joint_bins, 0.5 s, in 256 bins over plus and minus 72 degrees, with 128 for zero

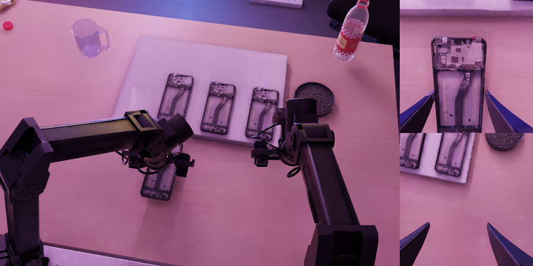R joints 11 80 65 -48 1 0, 328 -242 129, 39 8 -92, 18 -98 -1, 86. L joints -44 107 77 -47 -12 -43, 295 51 46, 26 -1 -96, -2 -100 0, 74. Camera -227 -137 1066, 53 9 -84, 17 -99 0

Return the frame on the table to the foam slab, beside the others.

128 128 128 128 128 128 254 140 132 139 123 131 140 181
